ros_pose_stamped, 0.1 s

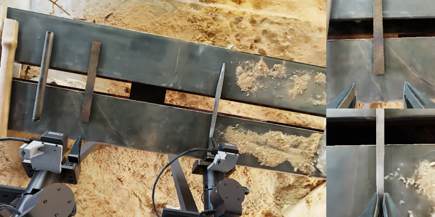R 267 -246 25, 74 2 -67, 1 -100 -2, 7. L 239 124 127, 64 1 -77, -1 -100 -2, 49. Camera 385 -50 637, -7 -7 -100, 17 -98 5
right_pose: {position: {x: 0.2674, y: -0.2459, z: 0.0250}, orientation: {x: -0.915, y: 0.001, z: -0.403, w: 0.012}}
right_gripper: {position: 0.0068}
left_pose: {position: {x: 0.2389, y: 0.1237, z: 0.1274}, orientation: {x: -0.941, y: 0.005, z: -0.339, w: 0.006}}
left_gripper: {position: 0.0492}

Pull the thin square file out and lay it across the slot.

right_pose: {position: {x: 0.2647, y: -0.2497, z: 0.0174}, orientation: {x: -0.918, y: 0.004, z: -0.396, w: -0.001}}
right_gripper: {position: 0.0011}
left_pose: {position: {x: 0.2389, y: 0.1237, z: 0.1274}, orientation: {x: -0.941, y: 0.005, z: -0.340, w: 0.005}}
left_gripper: {position: 0.0497}
